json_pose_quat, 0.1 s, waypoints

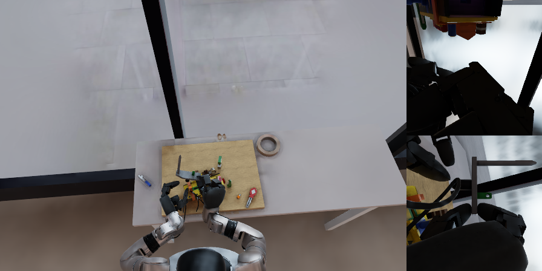R 335 5 178, 85 50 -16, 28 -18 94, 8, tips -10 70 123, -10 86 122, -47 34 57. L 309 75 155, 75 -63 19, 65 76 -3, 34, tips 26 56 121, 30 99 126, 51 33 44. Camera -41 -21 1173, 49 0 -87, -3 -100 -2
{"right": {"position": [0.335, 0.005, 0.178], "rotation": [0.236, 0.474, 0.596, 0.603], "gripper": 0.008, "thumb": [-0.010, 0.070, 0.123], "index": [-0.010, 0.086, 0.122], "middle": [-0.047, 0.034, 0.057]}, "left": {"position": [0.309, 0.075, 0.155], "rotation": [0.721, 0.208, 0.600, -0.279], "gripper": 0.034, "thumb": [0.026, 0.056, 0.121], "index": [0.030, 0.099, 0.126], "middle": [0.051, 0.033, 0.044]}}

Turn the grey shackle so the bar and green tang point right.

{"right": {"position": [0.335, 0.006, 0.177], "rotation": [0.234, 0.481, 0.592, 0.603], "gripper": 0.000}, "left": {"position": [0.309, 0.075, 0.154], "rotation": [0.718, 0.209, 0.601, -0.282], "gripper": 0.031, "index": [0.030, 0.100, 0.126]}}
